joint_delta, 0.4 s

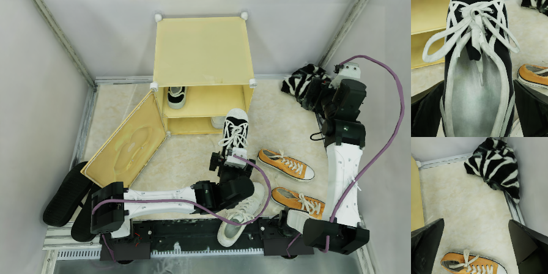R joints -14 71 83 -35 1 0, 361 -394 359, 89 -23 -39, -26 -97 -1, 85. L joints -82 98 73 -1 -66 -22, 212 -96 241, 96 -22 -16, -23 -97 -3, 81. Camera -113 4 996, 47 -1 -88, -3 -100 0

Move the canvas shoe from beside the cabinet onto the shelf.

R493499520495499498501 L493492486512466497459
